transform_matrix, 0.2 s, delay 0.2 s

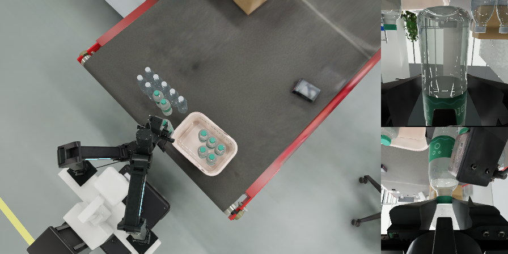R 453 44 389, 79 31 -54, -37 93 -2, 28. L 456 42 268, 99 -9 -6, 9 100 -1, 58. Camera 345 -237 1488, 16 16 -97, 71 -71 0
right matrix: -0.494 -0.374 0.785 0.453 -0.216 0.927 0.306 0.044 -0.842 -0.019 -0.539 0.389; gripper: 0.028
left matrix: -0.062 0.094 0.994 0.456 -0.004 0.995 -0.095 0.042 -0.998 -0.010 -0.061 0.268; gripper: 0.058

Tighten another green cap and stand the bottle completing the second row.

right matrix: -0.518 -0.196 0.833 0.456 -0.110 0.981 0.163 0.041 -0.848 -0.007 -0.529 0.389; gripper: 0.000
left matrix: -0.067 0.014 0.998 0.455 0.011 1.000 -0.013 0.044 -0.998 0.010 -0.068 0.266; gripper: 0.017
